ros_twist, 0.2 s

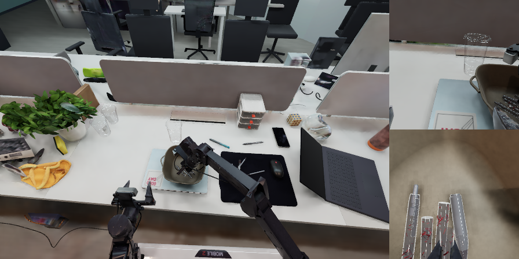R 405 124 57, 26 30 -92, 74 -67 0, 8. L 251 309 165, 100 0 -4, 0 -100 7, 86. Camera -43 72 859, 66 2 -75, 4 -100 1

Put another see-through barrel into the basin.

right_twist: {linear: {x: 0.004, y: 0.002, z: 0.001}, angular: {x: 0.00, y: 0.00, z: 0.00}}
right_gripper: {position: 0.000}
left_twist: {linear: {x: 0.000, y: 0.000, z: 0.000}, angular: {x: 0.00, y: 0.00, z: 0.00}}
left_gripper: {position: 0.086}
